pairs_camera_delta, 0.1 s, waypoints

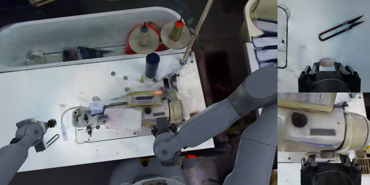R 116 153 1044, 9 -11 99, 98 -15 -10, 69. L -451 156 1155, -9 -1 100, -95 31 -8, 42. Camera 1170, 0 -27 -96

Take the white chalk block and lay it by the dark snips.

R: position x=-1 y=+0 z=+0 rotation rx=+0.1 ry=+0.2 rz=-0.1 grip=+1 | L: rotation rx=-0.1 ry=+0.1 rz=-0.1 grip=-42
